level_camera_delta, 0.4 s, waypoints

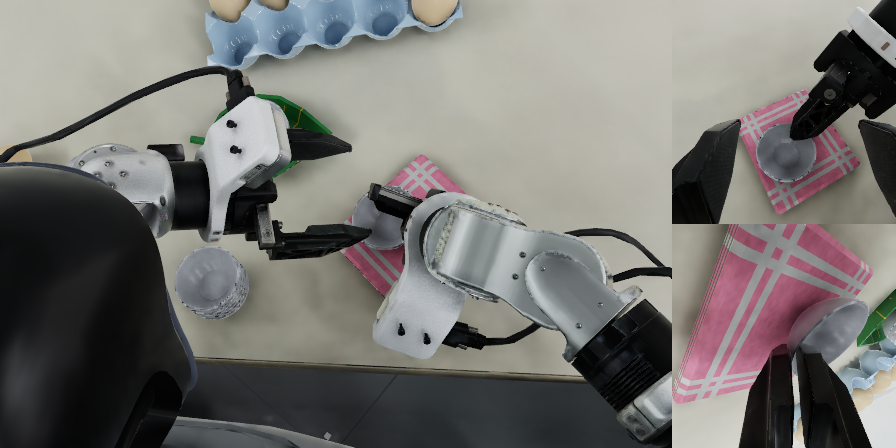R -106 697 299, -38 80 47, -81 -53 24, 4. L -145 614 295, 85 50 18, 21 0 -98, 68. Camera 727, -22 89 39, 97 24 0

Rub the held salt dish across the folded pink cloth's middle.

R506505496498500499496 L499502499499500500501
